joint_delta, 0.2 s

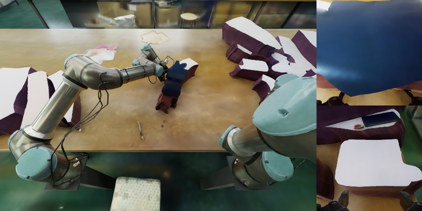R joints 46 -110 150 -155 -115 -138, 263 -701 148, -2 -58 -82, -100 4 -1, 87. L joints 52 -26 50 -127 -125 -112, 688 -89 14, -21 -56 -80, -94 35 0, 88. Camera -112 -2 762, 58 0 -81, 0 -100 0

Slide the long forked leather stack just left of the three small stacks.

R500500500500500500499 L483501502488498490499
